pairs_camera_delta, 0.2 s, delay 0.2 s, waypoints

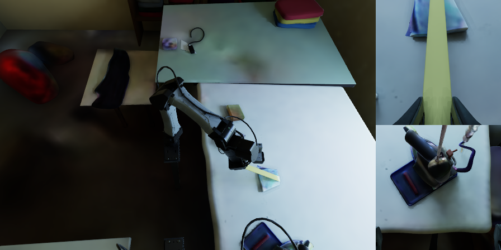R 224 409 510, 48 41 77, 9 86 -51, 98. L 230 165 857, 48 52 70, -8 83 -55, 25. Camera 967, 0 -52 -85

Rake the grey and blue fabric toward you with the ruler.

R: position x=+0 y=+0 z=+0 | L: position x=-78 y=-3 z=+10 rotation rx=+2.5 ry=-4.0 rz=-0.2 grip=-25
